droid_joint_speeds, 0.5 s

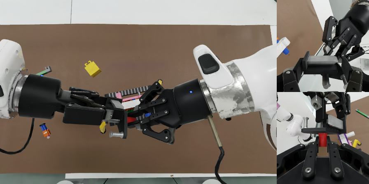R joints 11 -3 10 -104 64 99 -70, 435 14 420, -29 84 -45, 90 7 -44, 20. L joints -10 -9 -10 -109 -66 99 24, 463 48 434, -15 -88 -45, -35 -38 85, 70. Camera 462 0 748, 11 0 -99, 0 -100 0

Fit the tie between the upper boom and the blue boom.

[0.00, 0.00, 0.00, 0.00, 0.00, 0.00, 0.00, 1.00, 0.12, 0.01, 0.10, 0.14, 0.11, -0.24, -0.16, 0.20]
